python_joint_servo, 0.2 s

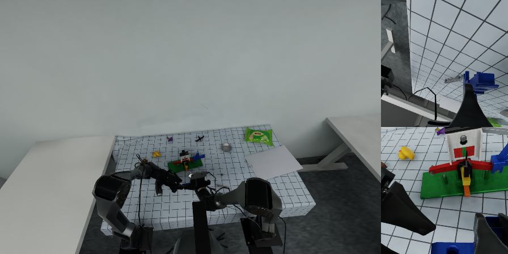R joints 74 105 -38 76 -43 -20, 241 0 148, 77 27 -57, 19 -96 -20, 14. L joints -19 98 -40 -64 46 -80, 218 73 121, -6 -64 -77, 92 26 -28, 40. Camera -113 7 984, 66 -1 -75, -5 -100 -3
right.servo_j([1.296, 1.831, -0.668, 1.328, -0.747, -0.345])
right.gripper.move(0.014)
left.servo_j([-0.330, 1.718, -0.700, -1.116, 0.798, -1.389])
left.gripper.move(0.040)

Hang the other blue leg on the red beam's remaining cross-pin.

right.gripper.move(0.000)
left.servo_j([-0.361, 1.757, -0.692, -1.188, 0.765, -1.305])
